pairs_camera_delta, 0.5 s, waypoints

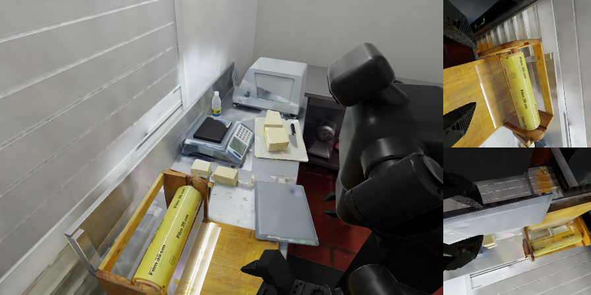R 436 249 1041, -97 13 18, -19 -93 -32, 52. L 11 337 594, -68 19 70, 56 -48 67, 95. Camera 888, 1 -79 -61

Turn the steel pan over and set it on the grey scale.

R: position x=-20 y=+27 z=+23 rotation rx=+12.9 ry=-6.4 rz=+8.1 grip=+1
